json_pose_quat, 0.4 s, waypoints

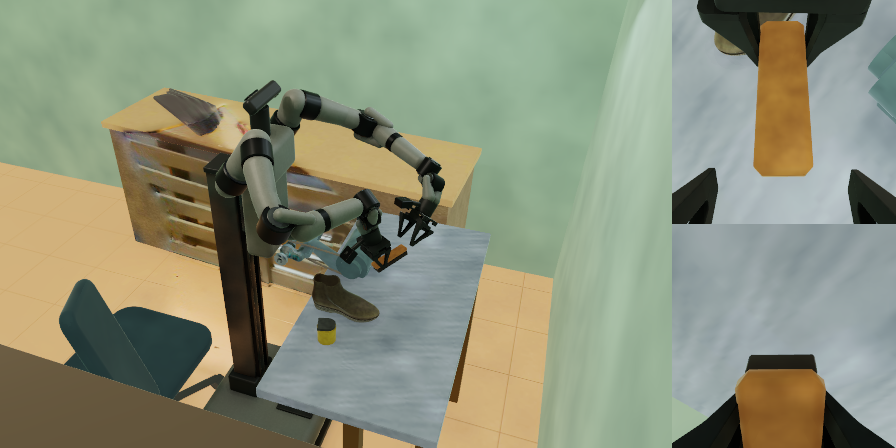R 392 -62 127, 28 10 -96, -73 67 -14, 34. L 452 16 182, -35 -54 -77, -73 67 -13, 64. Camera 743 -1456 1250, -28 78 -56, 94 34 0
{"right": {"position": [0.392, -0.062, 0.127], "rotation": [0.149, -0.405, 0.902, -0.009], "gripper": 0.034}, "left": {"position": [0.452, 0.016, 0.182], "rotation": [0.282, 0.359, -0.868, 0.195], "gripper": 0.064}}

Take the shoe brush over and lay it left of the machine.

{"right": {"position": [0.391, -0.063, 0.126], "rotation": [0.145, -0.404, 0.903, -0.010], "gripper": 0.022}, "left": {"position": [0.435, -0.008, 0.149], "rotation": [0.281, 0.360, -0.868, 0.193]}}
